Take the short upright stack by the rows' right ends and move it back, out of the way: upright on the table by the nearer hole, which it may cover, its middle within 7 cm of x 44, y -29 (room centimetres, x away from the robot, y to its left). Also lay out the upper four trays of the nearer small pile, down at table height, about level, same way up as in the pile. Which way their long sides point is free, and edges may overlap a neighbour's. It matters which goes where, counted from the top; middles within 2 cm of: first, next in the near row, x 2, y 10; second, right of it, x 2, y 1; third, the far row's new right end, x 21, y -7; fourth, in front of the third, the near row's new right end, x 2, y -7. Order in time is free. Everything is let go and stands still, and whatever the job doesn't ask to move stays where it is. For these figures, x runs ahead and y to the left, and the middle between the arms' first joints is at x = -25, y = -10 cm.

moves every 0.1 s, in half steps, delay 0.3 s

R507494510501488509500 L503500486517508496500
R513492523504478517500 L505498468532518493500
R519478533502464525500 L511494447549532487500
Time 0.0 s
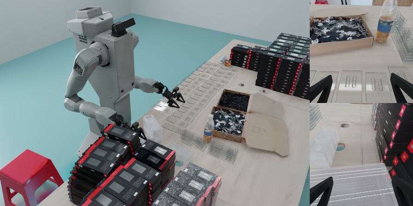C535 R477799569575539447443497418089e349783662 L548797673578537449446498416089e414784757

R525472538501456531500 L520486439558538483500
R525472546499450534500 L521490433566546480500e693504574
R524474547497446535500e477488321 L521492426573554480500e732490574
R521476553495440537500e483474298 L524492424580562476500e771470572
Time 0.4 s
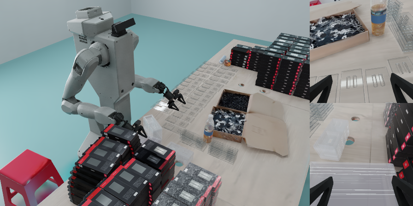C535 R480796576578552464462493408089e346783650 L549798667572547448434521428089e427785763

R521478561493434540500e490452264 L528492419589570472500e812444564
R518478567490428543500e489396183 L533492416597580469500e841416547
R516478575488418547500e521298066 L538494417604588465500e864390525
R510482584482406555500e556262050 L547494419609596461500e876362502
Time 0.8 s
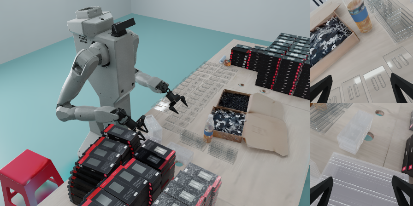C535 R484793583576563483488488401089e343782627 L549798656562557446422541453089e451785770

R500484591477392563500e597226039 L551498418617606459500e880342476
R489488592469380569500e633206049 L558502418624618456500e874328449
R475494589462370576500e663194073 L567506420633630450500e865318421
R460502584452360580500e686192100 L576508419640644448500e855310394
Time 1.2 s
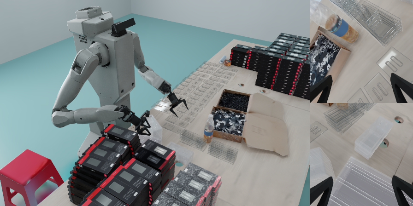C535 R492789593576565499509488401089e345777605 L547797644552564443417554485089e475781772

R448510585444348585500e711190124 L582510421644652443500e835310376
R434520560444360583500e692198156 L589512439640646443500e806318376
R424522560435346586500e716196174 L596514434647662439500e792318354
R418528557424334589500e741196194 L604516433650674436500e775318329
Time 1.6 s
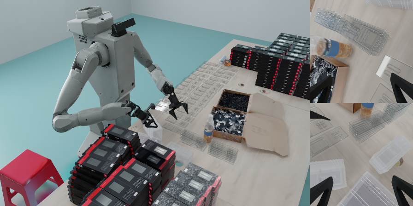C535 R499783605574566513531484406089e354771586 L545796633542568440420559511089e493776768

R410532538426344588500e722206220 L608516445645664437500e749330332
R407534540416328587500e747208240 L613516439648682433500e735330308
R405534544407312588500e772212259 L620514432651698431500e721332284
R404536547399296586500e799216282 L627514423652714428500e705332259
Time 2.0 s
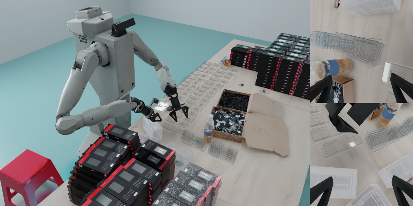C535 R503781615568569524549482415089e364765573 L544796624532574440430561537089e508769763

R402538551389280586500e825222306 L631514415652732428500e690334232
R401546554381268584500e841232331 L635518410649742428500e669340215
R401552554374256581500e855244355 L639522405647750429500e650342199
R399566543369256577500e848260377 L640530414639746431500e629352203
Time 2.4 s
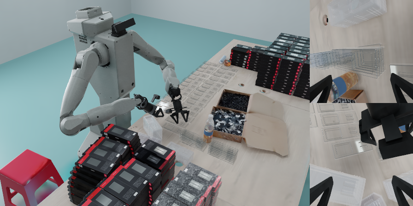C535 R505779624561572533564480426089e373759564 L544797617520580443448558563089e521761756

R397580530367254574500e840276397 L637536421632740434500e611362208
R396586516368264573500e821292412 L632534431622722438500e594374229
R395592500371274569500e801310425 L629532445612700440500e578384252
R396592488374286567500e781324438 L625522458598674445500e560400280
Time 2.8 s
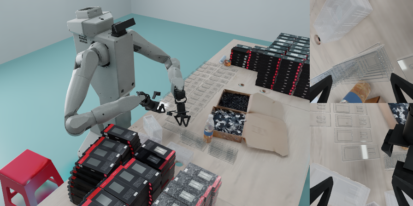C535 R505778631555574539575477438089e382754557 L545800612510586450473550582089e530754747

R397590475376298563500e761338449 L617510466583646452500e544418313
R402586464381312560500e740354461 L600500474567616460500e531434348
R407582454386326556500e720370469 L580492480551584468500e520448386
R414576442393344552500e696384478 L557486484533554478500e513464422
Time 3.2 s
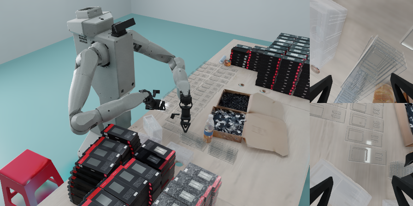C535 R504779637542579544589475460089e393745551 L552805607501596473529525592089e538745730

R422568434401362546500e670400485 L527482482512524489500e507480460
R435556428411384540500e645416490 L500488486501506497500
R454542427425410531500e615432496 L496500498
R476524434444440520500e583448498 L496504501
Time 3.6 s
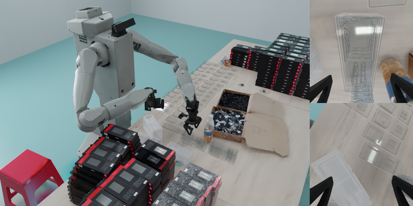C535 R498785641519590540598480499089e406737548 L562803604508599493563500578089e541740716

R496506455465468509500e549466498 L496504501
R512496485490494499500 L496504501
R507500496 L496502498
R496506498
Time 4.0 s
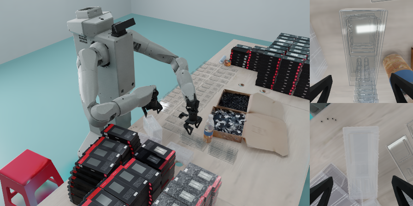C535 R491790633495599513592499540089e418730547 L562803604508599493563500578089e541739714

R496506498
R496506498
R497504499
hold
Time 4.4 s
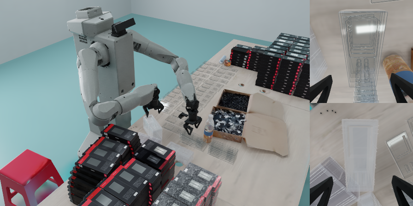C535 R493789632496599511591499542089e421729547 L562803604508599493563500577089e541739714

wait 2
R497520499 L501518502
R497540499 L502538503
R494566499 L502548503
R494578502 L496552505e501498494
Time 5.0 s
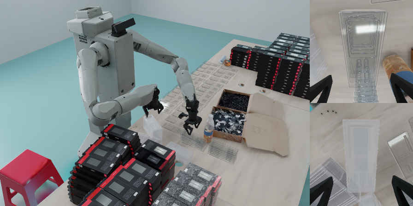C535 R493790632496599511591499541089e420730547 L562804604508599493563500578089e541739715

R497568502e481554522 L493538500e506488494
R499552506e482554524 L501518497
R497540507 L511498491
R493534507 L509500492
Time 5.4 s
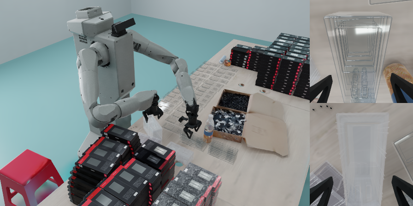C535 R492804631496599510592500540089e418735549 L560816607507600495564499577089e540740714

R499520503 L502506496e508482494
R504514502e492522510 L501504497e513476494
R504506502e492520510 L505496497
R498506504 L509488492
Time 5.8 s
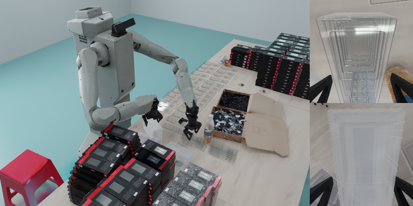C535 R491810632495599511592500540089e416741552 L562817606508599494563499578089e541739714

R494506506 L504492495
R498502504 L501496497
R498502504 L501496497
R498502504
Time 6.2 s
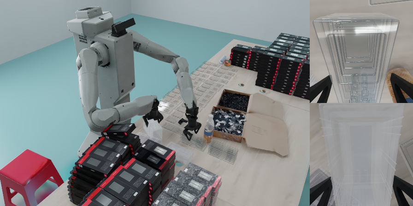C535 R492811631496599511592499540089e415743553 L562817606509599495563499578089e542737713

hold
hold
hold
hold
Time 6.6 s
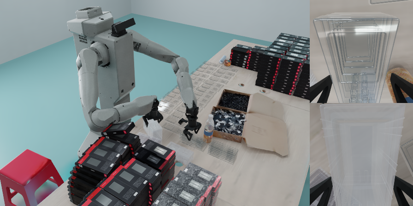C535 R492811631496599511592499540089e415743553 L562817606509599494563499578089e542737713

hold
hold
hold
hold
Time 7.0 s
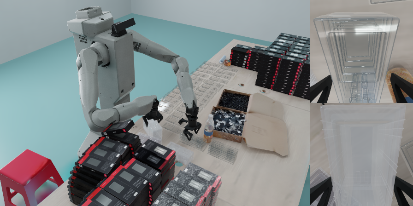C535 R492811632496599511592499540089e415743553 L562817606509599494563499578089e542737713

L498498497
L498496497
R500500500500500500460 L498496497500500500481
R500500500500500500460 L499496498500500500481e506490498
R502500499500500500460 L500498500500500500491e504490499
R500500500500500500460
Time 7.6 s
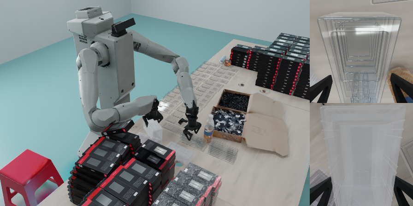C535 R492811632496599511592499540075e415743553 L562816605508599494563500578079e542736713

R500500500500500500460
R500500500500500500460
R500484500 L498496501
R500468500 L498486501
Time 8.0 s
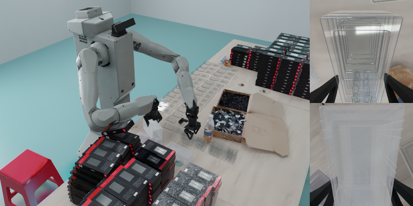C535 R492811632496599511591499540074e415743553 L562816605508599494563500578069e543735712

R501436497 L498476501
R506408498 L502468499
R516398494 L506466498e514472503
R515408490 L508470502e515470504
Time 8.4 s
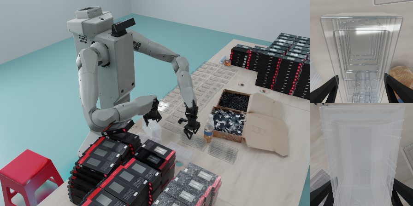C535 R490809632494599511591501541074e415742553 L561815604508600494563500577069e543735712

R507448493 L508478502
R504478495 L506490501
R504492495
R504494495
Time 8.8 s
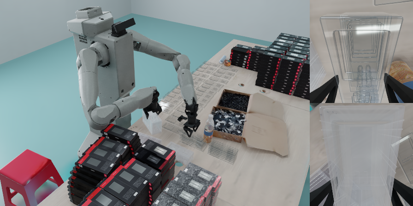C535 R491792632495599511591500542074e417737550 L561808603508599493563500577069e545731713

R505494497
R504494499
R504496499
R502496499
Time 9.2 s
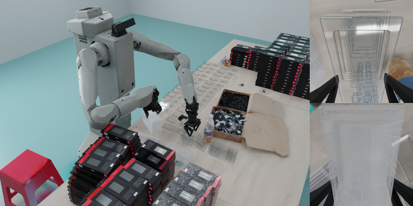C535 R491792632495599511591500541074e417736550 L561807603508599493563500577069e545730713

hold
hold
hold
hold
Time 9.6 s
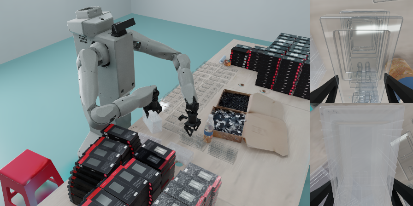C535 R492791632495599511591500541074e417736549 L561808604508599493563500577069e545730714

R501478497 L488504518
R501458494 L474506537
R520452458 L454512569
R535460422e490440471 L441520592
R547482382e478438467 L427526614501496502500
R556492357 L423526623
R560498352496492498490 L420522625501496502500e479528620
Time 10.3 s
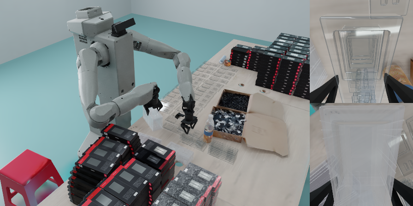C535 R494783627495599512591499542074e416731547 L553808614508599492563501577069e546731724

R554502361497480499490 L420522622500494500500e470530618
R553504366498474501490 L413524625501494502500
R554500368500470500490 L409526630502496503500
R555500365500468500490e517466493 L417524625501494502500
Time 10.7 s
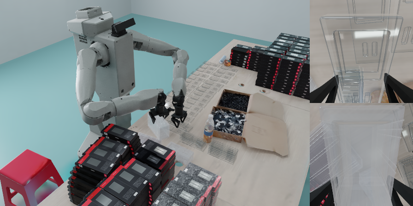C535 R504783602495599510588500547074e413723542 L540812634509599493561500579069e544733743

R556502364498468501490e527468497 L422520621e453508610
R559498365497468499490 L419518621500496500500e448508609
R561500371499470498490 L409522630501494502500e443500612
R552528384499476498490 L400526636
